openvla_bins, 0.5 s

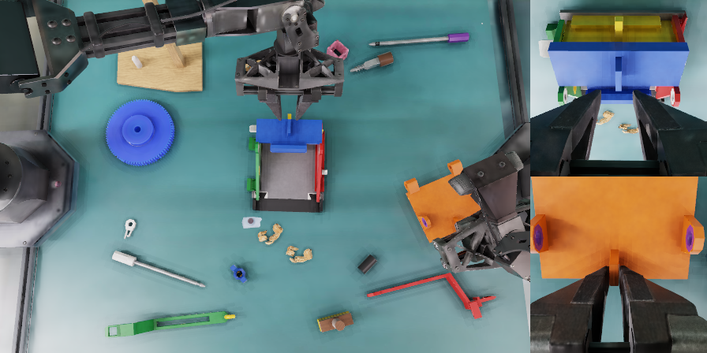R 313 79 725, -8 -6 100, 92 -40 4, 6. L 37 -101 724, 4 51 86, 100 2 -6, 21. Camera 792, -5 -22 -97

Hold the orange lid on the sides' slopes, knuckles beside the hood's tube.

96 131 120 143 128 137 0 127 132 117 113 123 98 243
